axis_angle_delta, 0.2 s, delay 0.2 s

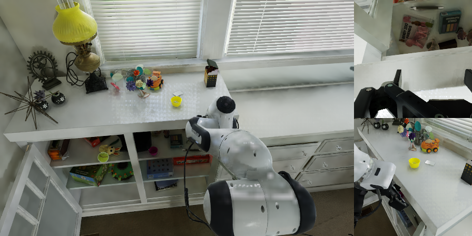R 616 -268 -8, 51 -19 -84, 42 91 5, 87. Camera -16 192 793, 64 -29 -71, -41 -91 1

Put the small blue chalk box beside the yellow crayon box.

position: -1.9 2.7 -5.4; rotation: 0.03 0.50 0.87 4.5; gripper: 8.7
